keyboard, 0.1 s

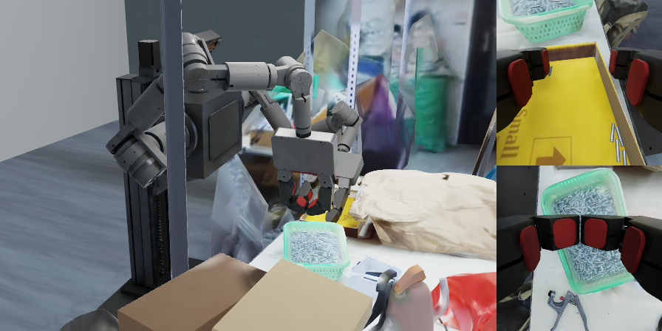R 182 742 1605, 11 96 26, 93 -1 -38, 1. L 222 853 1817, -41 54 -74, -85 5 52, 106. Base. Head 0 30. Camera 884, 0 34 94, 100 0 0

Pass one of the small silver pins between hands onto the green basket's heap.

R> x1 L> r2
